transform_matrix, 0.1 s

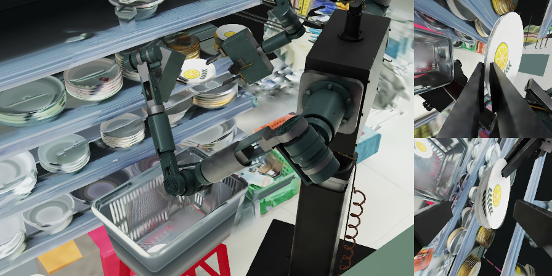R 383 -11 170, 80 14 -59, 58 10 81, 80. L 471 63 159, -13 -79 -60, -17 -58 80, 5. Camera -203 1415 1086, 32 -73 -61, -92 -40 0
right matrix: -0.176 0.578 0.797 0.383 0.984 0.104 0.142 -0.011 -0.001 0.809 -0.588 0.170; gripper: 0.080
left matrix: 0.976 -0.172 -0.132 0.471 -0.209 -0.581 -0.786 0.063 0.059 0.795 -0.604 0.159; gripper: 0.005

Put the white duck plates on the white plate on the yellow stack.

left matrix: 0.976 -0.170 -0.134 0.463 -0.208 -0.566 -0.798 0.063 0.060 0.807 -0.588 0.166; gripper: 0.000
